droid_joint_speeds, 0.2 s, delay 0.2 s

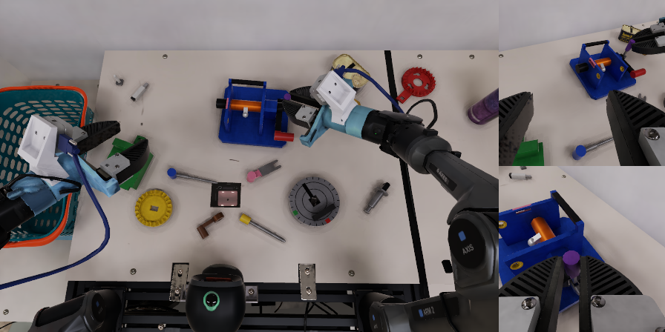R joints 0 106 -55 -84 -44 47, 436 -112 100, 53 70 -48, 81 -58 5, 14. L joints 20 65 -32 -79 52 95, 309 199 193, 70 -56 -44, -54 -82 19, 67. Camera 109 -27 685, 29 1 -96, 1 -100 -1

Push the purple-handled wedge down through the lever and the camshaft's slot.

[-0.01, 0.00, 0.02, 0.05, -0.04, -0.05, 1.00, 0.00, 0.00, 0.00, 0.00, 0.00, 0.00, 0.28]
